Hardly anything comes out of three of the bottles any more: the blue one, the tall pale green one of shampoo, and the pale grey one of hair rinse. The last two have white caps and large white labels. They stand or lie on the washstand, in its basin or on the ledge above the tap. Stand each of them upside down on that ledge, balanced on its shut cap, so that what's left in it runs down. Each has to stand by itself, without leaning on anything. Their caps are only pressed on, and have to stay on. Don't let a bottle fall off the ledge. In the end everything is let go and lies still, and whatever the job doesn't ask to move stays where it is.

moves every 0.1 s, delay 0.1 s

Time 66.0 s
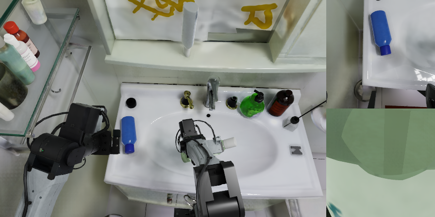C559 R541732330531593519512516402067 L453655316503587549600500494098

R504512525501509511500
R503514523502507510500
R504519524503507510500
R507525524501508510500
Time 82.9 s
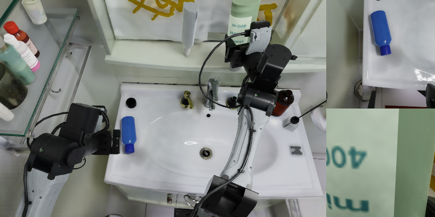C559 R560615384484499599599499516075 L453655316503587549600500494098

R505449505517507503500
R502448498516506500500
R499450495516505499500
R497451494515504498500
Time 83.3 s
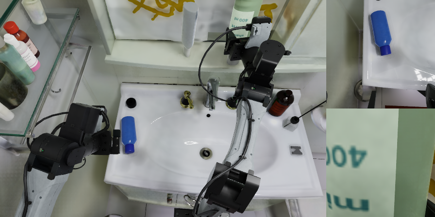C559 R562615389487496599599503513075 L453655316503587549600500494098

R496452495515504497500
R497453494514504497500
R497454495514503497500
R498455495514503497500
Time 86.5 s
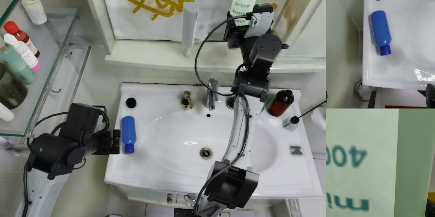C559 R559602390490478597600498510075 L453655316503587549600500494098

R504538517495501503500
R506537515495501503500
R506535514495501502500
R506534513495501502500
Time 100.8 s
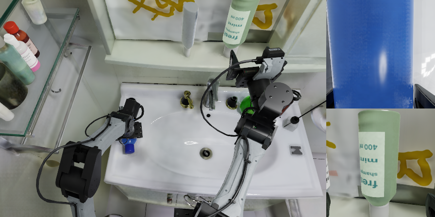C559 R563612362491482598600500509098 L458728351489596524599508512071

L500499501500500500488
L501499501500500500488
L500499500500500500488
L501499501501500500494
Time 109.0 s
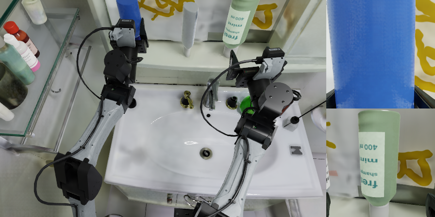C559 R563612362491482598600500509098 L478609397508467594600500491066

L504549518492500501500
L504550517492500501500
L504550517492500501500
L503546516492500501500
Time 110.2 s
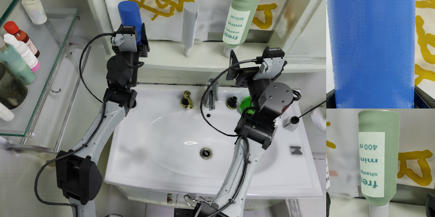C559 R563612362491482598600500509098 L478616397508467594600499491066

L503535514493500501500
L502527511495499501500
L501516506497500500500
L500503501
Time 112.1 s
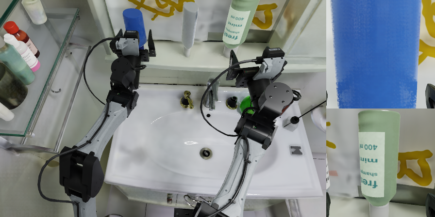C559 R563612362491482598600500509098 L478624401509473596600499491098

hold
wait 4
L499499488
L499498477
L498492463
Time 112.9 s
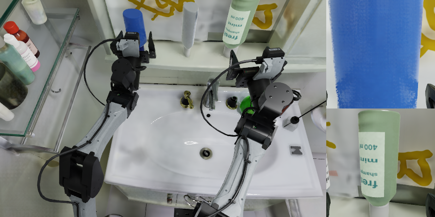C559 R563612362491482598600500509098 L478630400509477597600501491098

L498477451505500499500
L498471455506499498500
L502474455505500499500
L503484458503501499500
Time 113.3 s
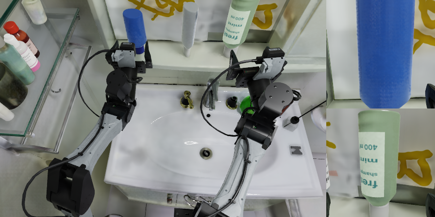C559 R563612362491482598600500509098 L475627389508476597600500492098

L503489461
L503487471503500499500
L503485474504500499500
L503487476503500500500
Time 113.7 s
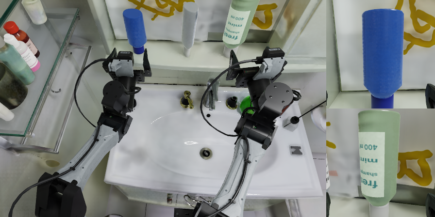C559 R563612362491482598600500509098 L475625379508475597600500492098

L503488476
L504485477503501500500
L503486480503501500500
L504488482
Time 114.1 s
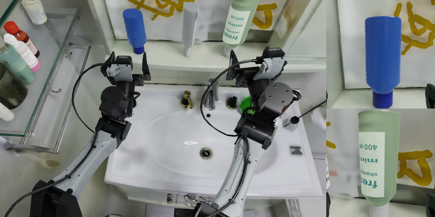C559 R563612362491482598600500509098 L474624374507475596600500492098

L504491483
L505491483
L504490483
L504490485
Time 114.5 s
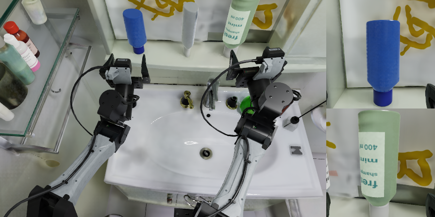C559 R563612362491482598600500509098 L474624372507475596600500492098

L504491488
L505493491
L506493492
L506493492
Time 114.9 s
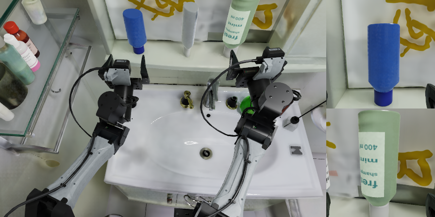C559 R563612362491482598600500509098 L474623370507474596600500492098

L504494493
L501496496
L501498498
hold
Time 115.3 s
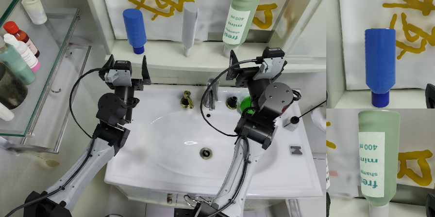C559 R563612362491482598600500509098 L475621369508473596600500492098

hold
hold
hold
hold
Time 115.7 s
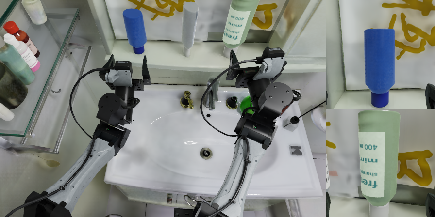C559 R563612362491482598600500509098 L475621369508473596600500492098

hold
hold
hold
hold
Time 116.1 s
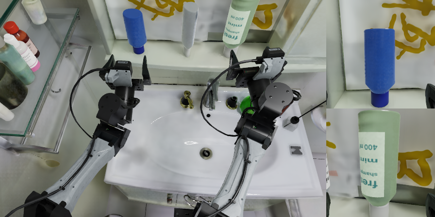C559 R563612362491482598600500509098 L475621369508473596600500492098

hold
hold
hold
hold
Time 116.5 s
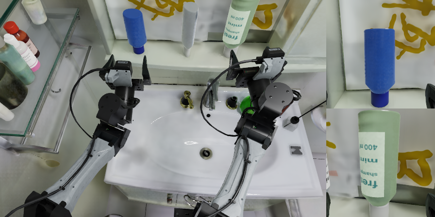C559 R563612362491482598600500509098 L475621369508473596600500492098

done
